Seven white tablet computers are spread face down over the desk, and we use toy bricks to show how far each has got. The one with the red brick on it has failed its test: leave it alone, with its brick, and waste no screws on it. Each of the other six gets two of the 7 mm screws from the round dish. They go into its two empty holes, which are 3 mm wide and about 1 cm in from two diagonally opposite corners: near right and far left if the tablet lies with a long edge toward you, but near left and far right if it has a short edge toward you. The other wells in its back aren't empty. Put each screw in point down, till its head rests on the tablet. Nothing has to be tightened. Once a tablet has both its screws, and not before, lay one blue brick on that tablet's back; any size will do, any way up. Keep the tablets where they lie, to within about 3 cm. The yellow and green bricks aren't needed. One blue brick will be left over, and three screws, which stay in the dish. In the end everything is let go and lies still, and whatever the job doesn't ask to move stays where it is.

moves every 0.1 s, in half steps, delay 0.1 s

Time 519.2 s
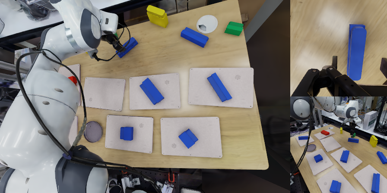C573 R428654334502600504442498582073e440560215

R493524507496498505500
R493520507496498505500
R493518507496498505500
R493518505496498505500
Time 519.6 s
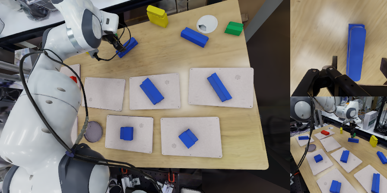C573 R427655335502600504442498582073e440562216

R493518505496498505500
R495516506498496504500
R497508510
R499500508
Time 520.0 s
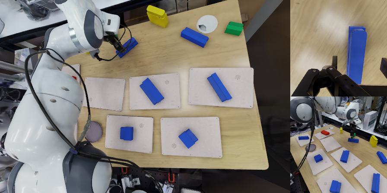C573 R427658335500600502442498581073e440564217

R499494506
R501492502
R502494499
R500498497
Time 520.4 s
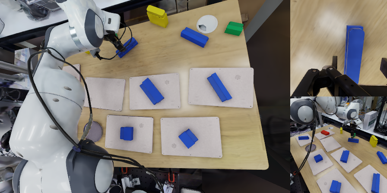C573 R427657336500600503441498581073e440566217

R501500494
R501500494
R501500494
R501500494
R501500494
R501500494
R500500497
R500498497
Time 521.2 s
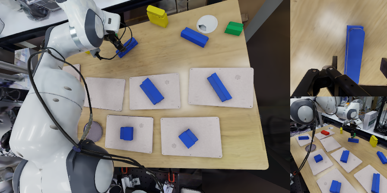C573 R427658335500600503441498581073e440566217

R500496497
R499496498
R504498502501500502494
R508502504504500502494
R513526508506500501495
R515548511507500503500
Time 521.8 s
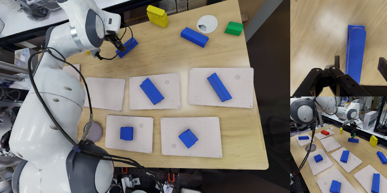C573 R428658336500600503441497581067e440565217

R510560510507500503500
R505564511506500501500
R499558513
R496550515
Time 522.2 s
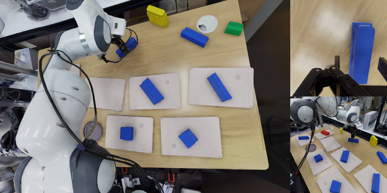C573 R430666335499600504442496581066e441566217

R496540515
R495532518
R495524518
R495520518
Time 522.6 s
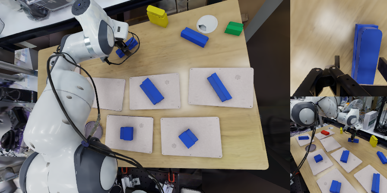C573 R430669335499600504442497581066e441568218

R495516518
R495516518
R495514518506500501460
R495514518506500501460
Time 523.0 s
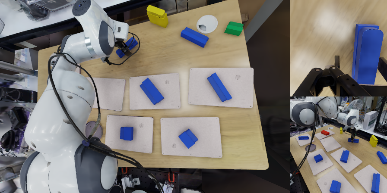C573 R430669335499600504442496581063e441568218

R495514518506500501460
R496514515504500499460
R496514512503500500460
R496510512503498500467
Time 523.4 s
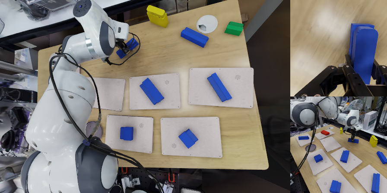C573 R430670336499600505442495581031e441569218

R497510510503498500468
R497510510502500499468
R498510504500500500468
R498510504
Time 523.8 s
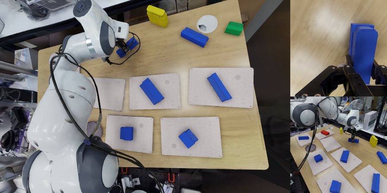C573 R429670337499600506441494581031e441570218

R498510501
R499510498
R500510497
R499510496
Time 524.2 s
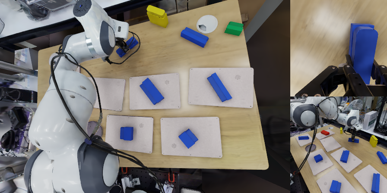C573 R429670337499600507441494581031e440570218

R499510496
R499510496
R499510496
R499510496
R499510496
R499510496
R499510496
R499510496
R499510496
R499510496
R499510496
R499510496
R499496496
R499482496
R493452483499498498490
R486424470499496498490
R468406437497494500490
R454394400496492498490
R440404359496490498490
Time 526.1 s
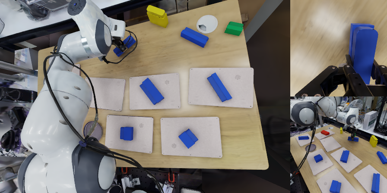C573 R425664336498600508439493579031e439563216

R429416327493490497490
R425436301493490497490
R425448286493492497490
R425462279495494496490
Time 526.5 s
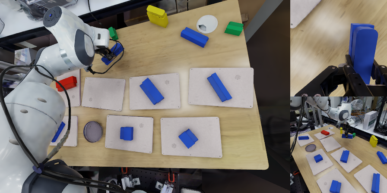C573 R409656315498600506434494575031e434544205

R425470276497492495490
R433482288498492497490
R444492302499492496490
R464502337499494496490
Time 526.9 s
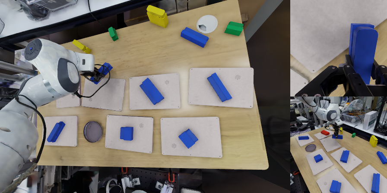C573 R397657293497600505431495572031e431533195

R480510367501494494490
R495512406501496494490
R506512432501498494490
R511504453
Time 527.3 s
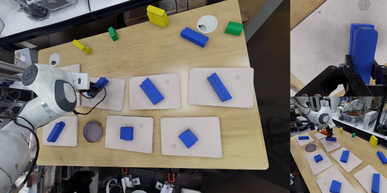C573 R392663280498600504429496570031e429528190

R512500465
R509494471
R509494474
R508492477
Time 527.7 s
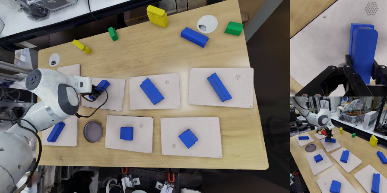C573 R393665279498600504428496570031e429528190

R507490478
R507488478
R507488478
R507488478
R507488478
R505488479
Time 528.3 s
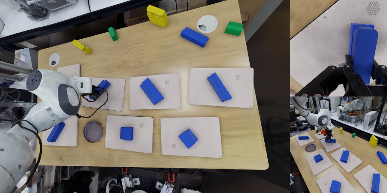C573 R393665278499600504428496570031e429528189

R505486482
R504484488
R504486492
R505492497
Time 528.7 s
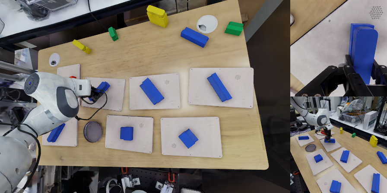C573 R393663276500600505429496570031e430527188

R504498499
R501504502
R500506503
R498506504
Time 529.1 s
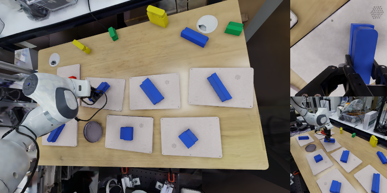C573 R394663275500600505429496570031e430526187

R498506504
R498504504
R498504504
R498504504
R498504504
R498504504
R498504504
R498502504
R498502504
hold
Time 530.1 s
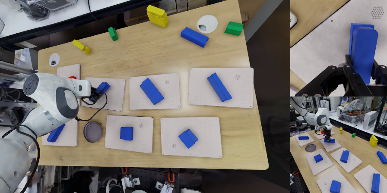C573 R394663276500600505429496570032e430526188

hold
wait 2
R502504499
R502510499
R502514499
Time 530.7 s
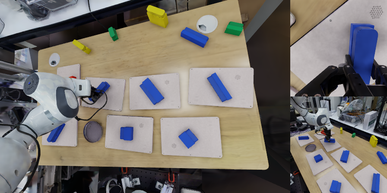C573 R393664276500600504429497570032e430527188

R500516500
R501516502
R500514503
R498512504
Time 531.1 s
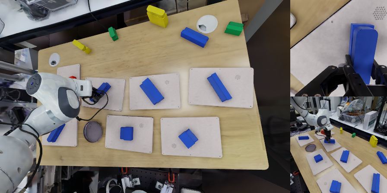C573 R394666275500600503429498570032e430528189

R499510506
R497506507
R497506507
R499504506504498502526
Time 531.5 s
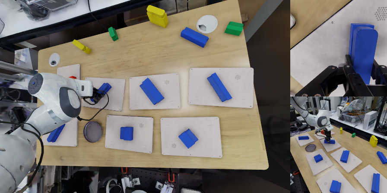C573 R394667275500600503429498570032e429528190

R499502506504498502526
R499502506503498500526
R499502506503498500518
R500502503503498500509
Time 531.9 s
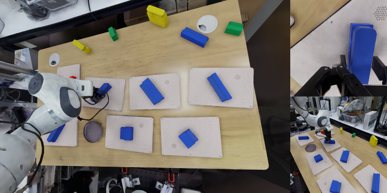C573 R393667275500600504429497570057e429528190

hold
hold
hold
hold
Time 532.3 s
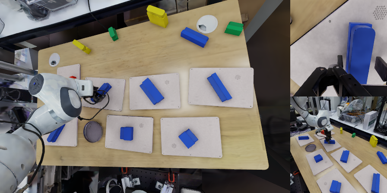C573 R393667276500600504428497569057e429528190

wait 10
R500484500
R500470500
R500438500500500500530
R500410497500500500530
R506382491497500500527
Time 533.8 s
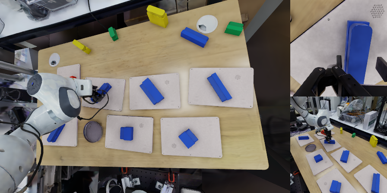C573 R393661277499600506428495569075e431525186

R507366485494502499517
R509376481494502499508
R509394481
R508424480
